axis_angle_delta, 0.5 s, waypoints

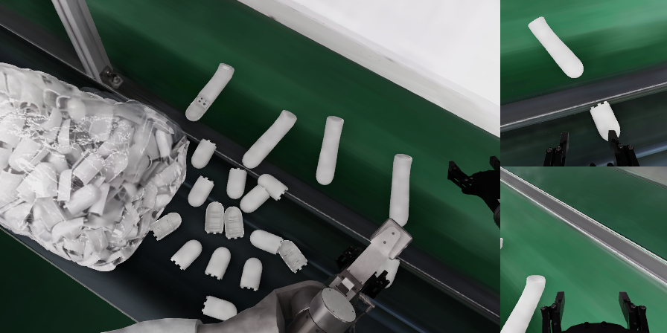R 502 -433 99, 82 7 -57, 9 -100 0, 70. L 336 -228 57, 45 -49 -75, -74 -67 0, 51. Camera 100 -5 1086, 39 -2 -92, -4 -100 0

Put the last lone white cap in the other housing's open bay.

right position: 0.0 0.0 0.0
left position: -2.4 -2.3 -1.2; rotation: 0.55 0.69 -0.46 0.7; gripper: 5.2
